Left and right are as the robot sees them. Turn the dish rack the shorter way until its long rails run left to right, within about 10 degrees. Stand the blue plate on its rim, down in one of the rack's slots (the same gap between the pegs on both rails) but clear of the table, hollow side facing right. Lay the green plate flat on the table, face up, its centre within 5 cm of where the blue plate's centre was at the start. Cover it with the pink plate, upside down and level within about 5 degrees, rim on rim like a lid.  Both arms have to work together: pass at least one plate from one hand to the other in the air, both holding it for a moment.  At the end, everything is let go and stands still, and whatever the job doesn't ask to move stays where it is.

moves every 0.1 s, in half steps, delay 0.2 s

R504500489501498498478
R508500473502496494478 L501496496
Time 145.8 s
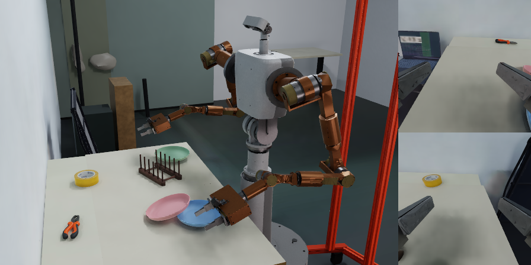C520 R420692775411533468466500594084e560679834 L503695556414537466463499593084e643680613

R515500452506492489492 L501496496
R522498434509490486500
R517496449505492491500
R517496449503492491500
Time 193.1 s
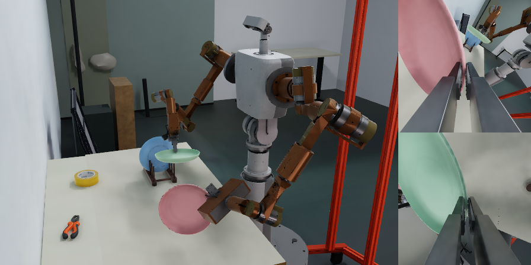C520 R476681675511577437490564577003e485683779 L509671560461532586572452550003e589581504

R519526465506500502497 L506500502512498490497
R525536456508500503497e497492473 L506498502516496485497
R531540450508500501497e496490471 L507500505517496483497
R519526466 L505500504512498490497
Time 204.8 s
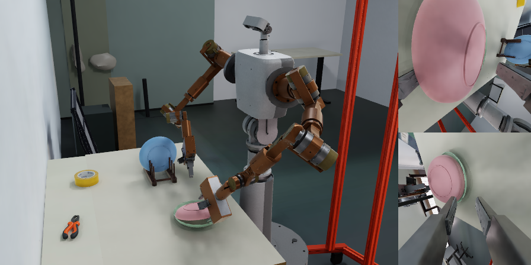C520 R493701658511573433489568573023e472678784 L506710601467572561467430563083e569601508

L503520503493498495500
L503516503
L505512498495500496500e490500503
L505508493491500495500e487494502
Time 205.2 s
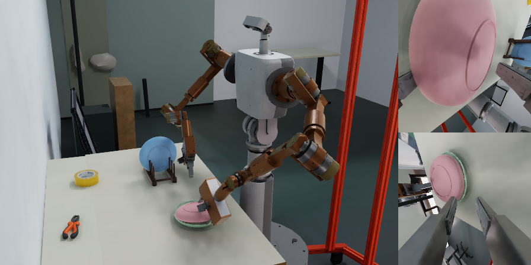C520 R493701658511573433489568573023e472678784 L506714602468575558465434567083e572607508

L501504492491502497500
L502500494492502497500
L503498492492500497500
L503500492
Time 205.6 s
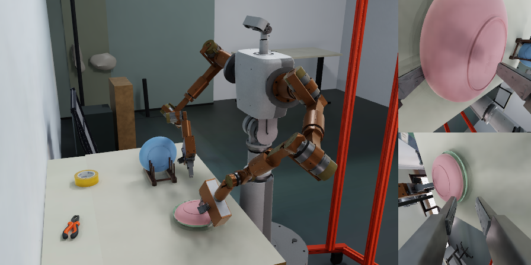C520 R493701658511573433489568573023e472678784 L507716600471579553463439570083e571607509

hold
hold
hold
hold
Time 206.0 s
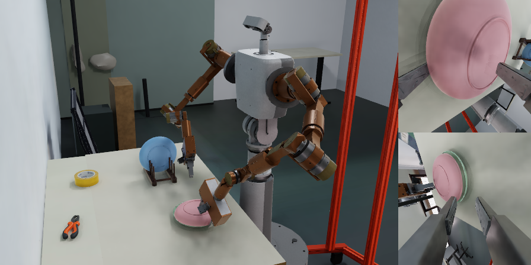C520 R493701658511573433489568573023e472678784 L507716600472581551462442572083e570607509

L499502502499500497500
L496504505497500497500
L492502510494500498500
L493504514491500495500
L494504517493500495500
L492502516496500499500e491522507
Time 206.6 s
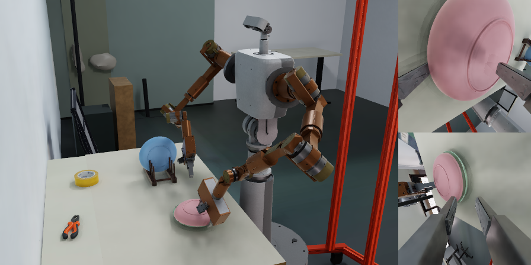C520 R493701658511573433489568573023e472678784 L507717600474583548460445574083e569608509

L493500512
L498502510
L498500506
L499500502
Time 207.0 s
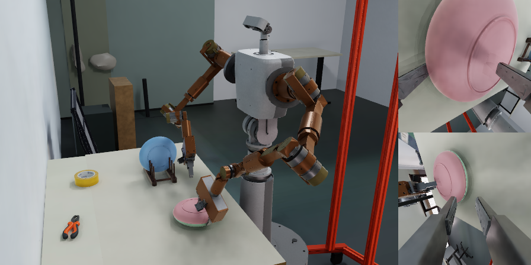C520 R493701658511573433489568573023e472678784 L505717604475585546460447575083e567611511

L505496493
L507492488
L509482476504500501500e535484487
L512472462508500503500e547468481
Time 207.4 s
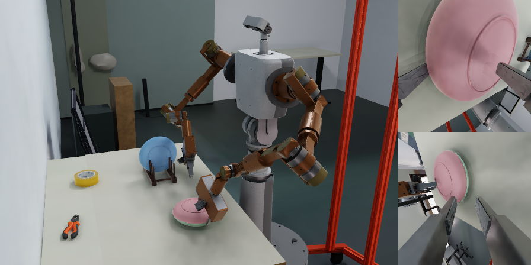C520 R493701658511573433489568573023e472678784 L505716604475585547460447575083e567611510

L518462445513498505500
L518452434518498509500
L510448433518498509500
L504446436518496509500e588476487
